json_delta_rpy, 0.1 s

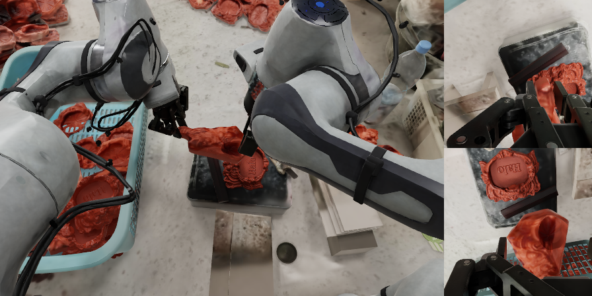R 418 -112 365, 13 15 -98, -88 48 -4, 88. L 502 29 307, -14 -15 -98, 78 -63 -2, 25. Camera 84 26 954, 47 -11 -88, -24 -97 0

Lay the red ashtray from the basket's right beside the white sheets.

{"right": {"position": {"x": 0.0, "y": 0.9, "z": 0.2}, "rotation": {"roll": 0.0, "pitch": 0.0, "yaw": 0.3}, "grip": 1.00}, "left": {"position": {"x": -2.3, "y": -7.0, "z": 0.1}, "rotation": {"roll": -0.2, "pitch": -0.1, "yaw": -0.4}, "grip": 0.00}}
